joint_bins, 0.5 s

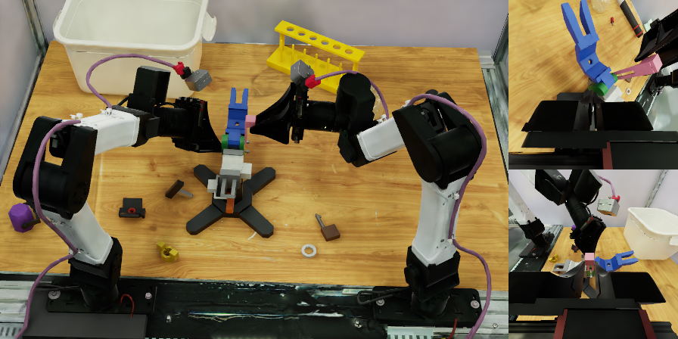R joints 29 99 43 61 -58 3, 292 19 201, 6 100 5, 100 -6 3, 17. L joints -18 79 43 -2 37 -5, 297 102 132, 42 -75 -51, -61 -65 45, 0. Camera -668 0 1199, 64 2 -77, 3 -100 0

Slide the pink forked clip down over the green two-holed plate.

128 128 128 128 128 128 0 128 128 128 128 128 128 0
